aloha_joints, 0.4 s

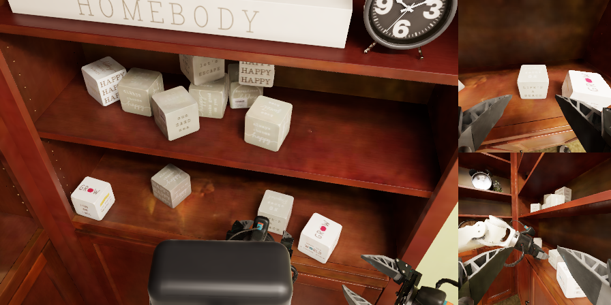R joints -134 -62 126 -114 47 -6 71, 279 -237 190, 58 81 9, 81 -58 0, 85. L joints 86 -89 -46 -107 -20 44 35, 455 -87 82, 83 -28 -49, -33 -94 -1, 85. Camera -112 -11 889, 72 2 -70, 3 -100 0
[1.494, -1.556, -0.804, -1.867, -0.356, 0.762, 0.609, 0.99, -2.330, -1.081, 2.202, -1.998, 0.820, -0.113, 1.233, 1.00]

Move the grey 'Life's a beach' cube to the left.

[1.489, -1.561, -0.816, -1.863, -0.360, 0.758, 0.608, 1.00, -2.330, -1.081, 2.202, -1.998, 0.820, -0.113, 1.233, 1.00]
